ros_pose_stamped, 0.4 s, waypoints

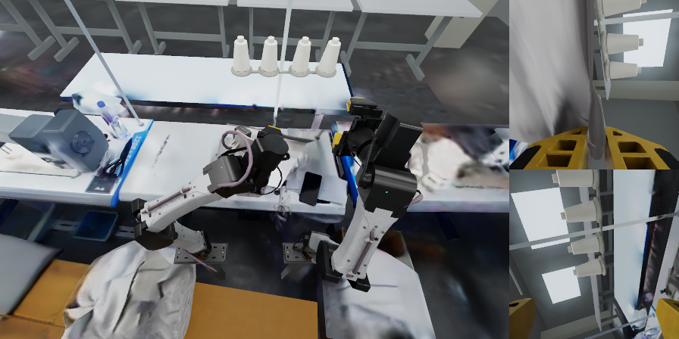R 219 -225 531, 95 7 -29, -30 9 -95, 81. L 236 -42 462, 94 -26 -22, 18 -15 97, 8. Camera -190 21 929, 54 -2 -84, -1 -100 2
right_pose: {position: {x: 0.2185, y: -0.2247, z: 0.5310}, orientation: {x: -0.557, y: 0.579, z: -0.380, w: 0.459}}
right_gripper: {position: 0.0813}
left_pose: {position: {x: 0.2359, y: -0.0419, z: 0.4618}, orientation: {x: 0.644, y: 0.441, z: 0.403, w: 0.477}}
left_gripper: {position: 0.0085}

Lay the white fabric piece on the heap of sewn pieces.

right_pose: {position: {x: 0.2178, y: -0.2244, z: 0.5340}, orientation: {x: -0.555, y: 0.576, z: -0.384, w: 0.462}}
right_gripper: {position: 0.0800}
left_pose: {position: {x: 0.2339, y: -0.0993, z: 0.4772}, orientation: {x: 0.609, y: 0.449, z: 0.424, w: 0.498}}
left_gripper: {position: 0.0000}
